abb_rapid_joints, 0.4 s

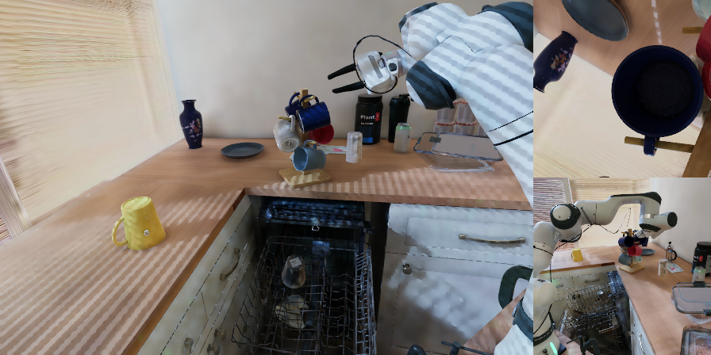R joints 15 39 -68 -83 110 79 94, 743 -166 343, 62 75 -24, -75 47 -46, 77. Camera -60 605 478, 79 -46 -40, -53 -85 -7
MoveAbsJ [14.6,38.9,-68.0,-82.8,110.0,78.8,93.7], vmax, fine, tool0;
g_MoveTo 77.1;

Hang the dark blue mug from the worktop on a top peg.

Stop;
